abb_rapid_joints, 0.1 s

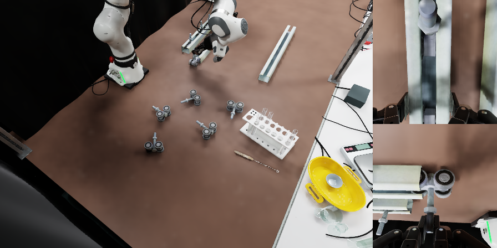R joints 23 25 8 -122 22 100 17, 259 -248 94, -77 -1 -63, 3 -100 -2, 12. L joints -26 15 -25 -149 22 162 18, 249 174 28, 0 0 -100, -100 -1 0, 57. Camera 843 -1145 870, -36 46 -81, 84 54 -7
T_ROB_R: MoveAbsJ [22.8,25.1,8.5,-121.6,21.8,100.1,17.4], vmax, fine, tool0;
T_ROB_R: g_MoveTo 11.8;
T_ROB_L: MoveAbsJ [-26.3,14.6,-25.4,-149.2,21.7,161.6,18.3], vmax, fine, tool0;
T_ROB_L: g_MoveTo 56.6;

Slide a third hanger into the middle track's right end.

T_ROB_R: MoveAbsJ [23.8,26.7,9.4,-119.2,22.9,99.9,19.0], vmax, fine, tool0;
T_ROB_R: g_MoveTo 0.0;
T_ROB_L: g_MoveTo 29.9;
